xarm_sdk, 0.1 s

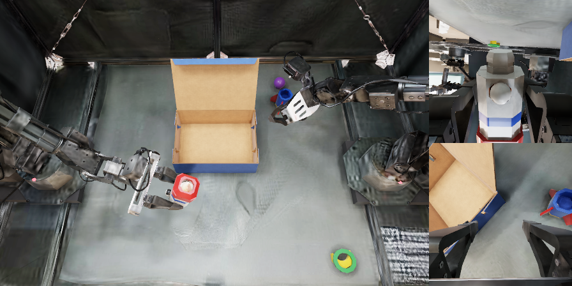R 141 -178 122, 24 56 -80, 68 -68 -27, 61. L -101 81 130, -24 -93 -29, 97 -22 -10, 48. Camera -295 -15 828, 43 2 -90, 1 -100 -2
right.set_servo_cartesian([140.9, -177.7, 121.6, -161.0, -32.7, 34.1])
right.set_gripper_position(846)
left.set_servo_cartesian([-101.3, 81.4, 129.7, -160.9, 72.3, 95.7])
left.set_gripper_position(663)

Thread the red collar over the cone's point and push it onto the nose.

right.set_servo_cartesian([174.3, -186.8, 120.4, -166.1, -24.1, 31.9])
right.set_gripper_position(850)
left.set_servo_cartesian([-94.8, 90.2, 122.5, -161.4, 81.6, 95.3])
left.set_gripper_position(464)
